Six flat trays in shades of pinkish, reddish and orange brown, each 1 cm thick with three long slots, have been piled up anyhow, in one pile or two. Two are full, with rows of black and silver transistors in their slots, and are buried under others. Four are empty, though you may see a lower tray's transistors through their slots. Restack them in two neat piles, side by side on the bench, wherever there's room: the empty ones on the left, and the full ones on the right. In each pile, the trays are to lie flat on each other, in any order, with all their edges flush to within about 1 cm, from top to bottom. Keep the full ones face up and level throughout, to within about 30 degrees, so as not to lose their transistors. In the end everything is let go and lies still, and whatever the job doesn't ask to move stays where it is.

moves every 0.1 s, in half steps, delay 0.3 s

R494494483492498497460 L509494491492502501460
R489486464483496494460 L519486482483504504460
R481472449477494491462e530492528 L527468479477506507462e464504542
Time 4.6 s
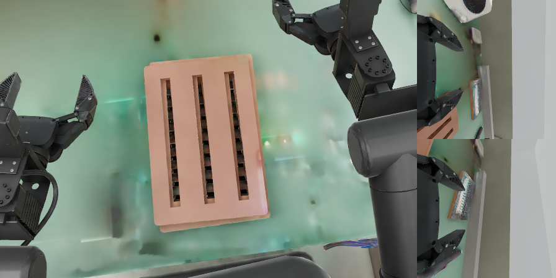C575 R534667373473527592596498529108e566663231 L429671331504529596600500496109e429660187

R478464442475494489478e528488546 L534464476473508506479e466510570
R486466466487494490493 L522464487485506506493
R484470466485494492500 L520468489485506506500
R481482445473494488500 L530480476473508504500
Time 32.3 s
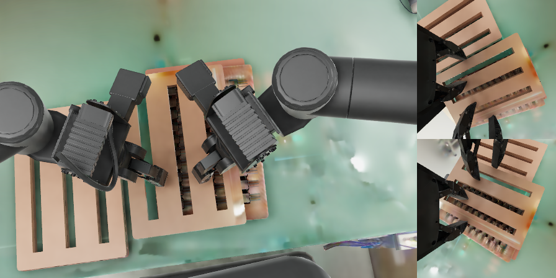C575 R496703295488599498582511556067e582619288 L459703290512599500595489469068e387619251

R433484475499496510500 L490486483499502492500
R419486473499498508500 L477486477499502490500
R402486466499498508500 L461488475499502490500
R431486472499498508500 L491488481497504490500
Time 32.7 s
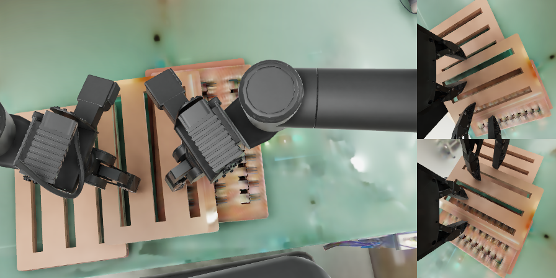C575 R485703292486599499582512556067e573623290 L448702288512599500595489470068e381616244

R433486473499498508500 L493488481497502490500
R419488471499498508500e442498508 L481490479497502490500
R404488465499496510500e430498507 L465492475499502492500
R433486475499496508500 L494490485499502490500
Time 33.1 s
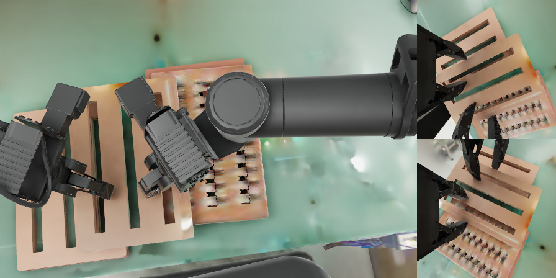C575 R474703290485599500583512555067e564625291 L437702285512599500595488469068e377612237

R431488474499498510500 L494492483499502490500
R417490473501498510500 L482496481500502488500
R410490466499496510500 L475496476497502490500
R431490470499496508500 L496494483497502490500
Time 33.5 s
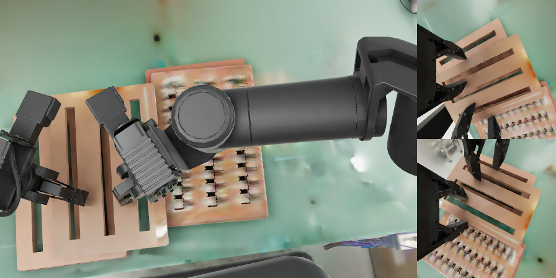C575 R463703287484599501582513555067e554626291 L426703282512599501595489469068e373609231

R439492474499498508500 L506498487497502490500
R441494474499498508500e460492499 L508500487498502488500
R443494474497498508500e462492499 L510500487498502488500
R448490479499498508500 L517498492500502488500
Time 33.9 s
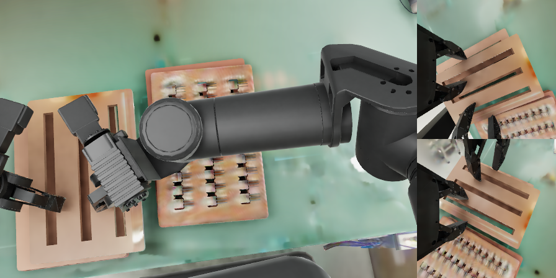C575 R453705284483598502582513556067e546627290 L416704280512599500594489469068e371606226

R452488479499498510500 L521496493499502490500
R462486481497496510500 L529494494499500490500
R466490481497496508500 L535496495500502488500
R464492481499498508500 L535500495500502488500
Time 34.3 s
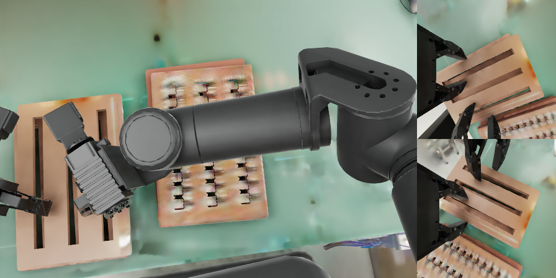C575 R447706282482598503582514555068e541627289 L410706278512599500594489469068e370605223

R462494481499498508500 L533502494500502488500
R462494481497498508500 L533502494498502488500
R464492481497498508500 L535500495498502488500
R470488482497496508500 L539498495498502488500
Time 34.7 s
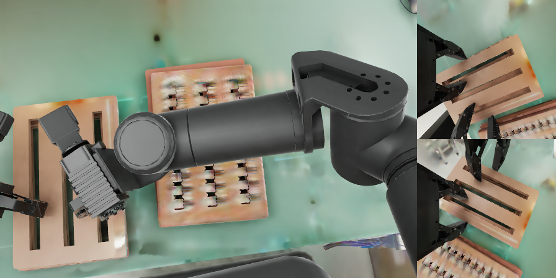C575 R446708282481598503582514555068e539627288 L409707278512599501594489469068e370605222

R472486482497496508500 L543494494498502488500
R472484482497498508500 L543494496500502488500
R472484482497498508500 L543494496500502488500
R474484484499498508500 L545492496500502488500
